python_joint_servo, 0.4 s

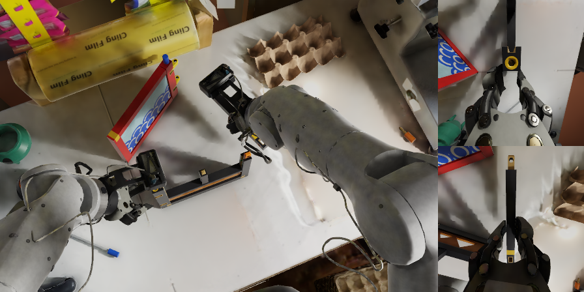R joints 58 -90 -85 -95 75 -7 16, 541 -183 72, 45 15 -88, 34 -94 1, 19. L joints 126 75 -113 -92 -6 -44 1, 435 68 103, -1 -50 -87, -100 2 0, 23. Camera 200 2 1063, 28 -12 -95, -39 -92 0
right.servo_j([1.019, -1.569, -1.490, -1.653, 1.316, -0.122, 0.286])
right.gripper.move(0.019)
left.servo_j([2.199, 1.314, -1.973, -1.608, -0.110, -0.772, 0.018])
left.gripper.move(0.023)

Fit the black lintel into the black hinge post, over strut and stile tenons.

right.servo_j([1.114, -1.511, -1.475, -1.652, 1.084, -0.338, 0.350])
right.gripper.move(0.005)
